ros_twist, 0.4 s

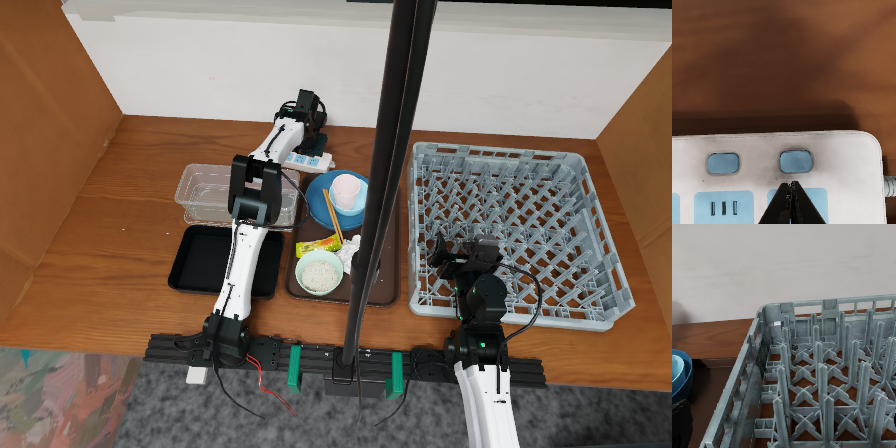R 242 -242 180, 100 3 -7, 2 -99 -10, 93. L 596 126 62, 47 -12 -88, -25 -97 0, 0. Camera -190 18 903, 53 2 -85, 6 -100 1

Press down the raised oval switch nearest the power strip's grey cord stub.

right_twist: {linear: {x: 0.000, y: 0.000, z: 0.000}, angular: {x: 0.00, y: 0.00, z: 0.00}}
right_gripper: {position: 0.093}
left_twist: {linear: {x: 0.000, y: -0.001, z: 0.001}, angular: {x: 0.00, y: 0.00, z: 0.00}}
left_gripper: {position: 0.000}
